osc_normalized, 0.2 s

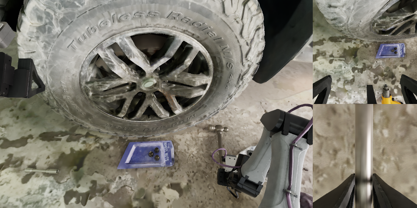R 239 -328 34, 34 -5 -94, -16 -99 0, 21. L 272 273 617, 47 1 -88, 2 -100 0, 90. Camera 45 -3 872, 59 -1 -81, -1 -100 1

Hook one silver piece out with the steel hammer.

[0.140, -0.074, 0.011, -0.010, -0.021, 0.101, 1.00, 0.000, 0.000, 0.000, 0.000, 0.000, 0.000, -1.00]
